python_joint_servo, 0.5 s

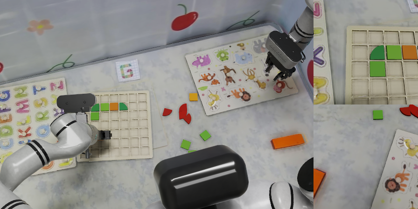R joints 52 68 -119 -34 -90 -92 59, 374 -380 132, -6 16 -98, 94 35 0, 30. L joints -48 -80 142 95 123 60 -234, 358 156 42, 24 -14 -96, -24 -97 8, 24. Camera -47 97 1212, 36 -11 -93, -28 -96 0
right.servo_j([0.912, 1.183, -2.075, -0.587, -1.571, -1.598, 1.038])
right.gripper.move(0.030)
left.servo_j([-0.834, -1.402, 2.487, 1.652, 2.139, 1.055, -4.078])
left.gripper.move(0.024)

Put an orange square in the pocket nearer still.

left.servo_j([-0.826, -1.407, 2.467, 1.585, 2.102, 1.041, -4.018])
left.gripper.move(0.019)
